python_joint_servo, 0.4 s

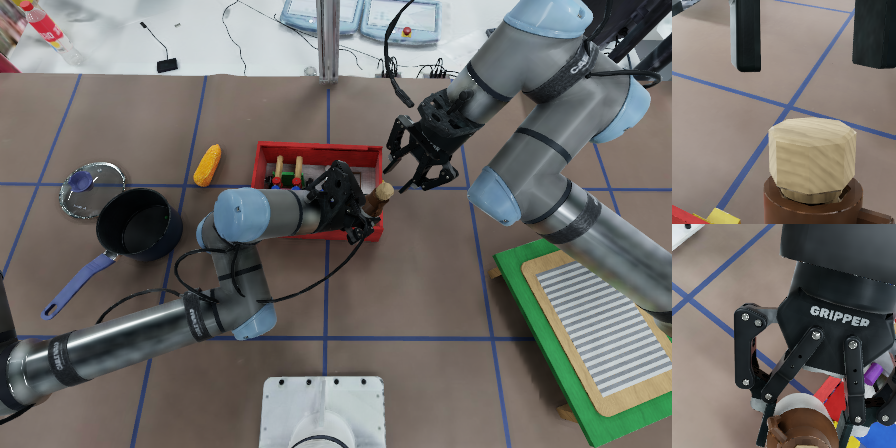R joints 52 -56 103 -87 145 -67, 477 -141 274, -18 41 -90, 79 60 11, 43. L joints -26 -133 -83 -147 -96 -17, 457 -98 175, 31 -69 -65, -91 -41 0, 54. Camera 188 -20 788, 36 -1 -93, 0 -100 1
right.servo_j([0.904, -0.972, 1.803, -1.524, 2.538, -1.170])
right.gripper.move(0.043)
left.servo_j([-0.451, -2.319, -1.452, -2.563, -1.682, -0.291])
left.gripper.move(0.054)

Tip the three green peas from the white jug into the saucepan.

right.servo_j([0.907, -0.971, 1.808, -1.530, 2.540, -1.174])
right.gripper.move(0.044)
left.gripper.move(0.015)
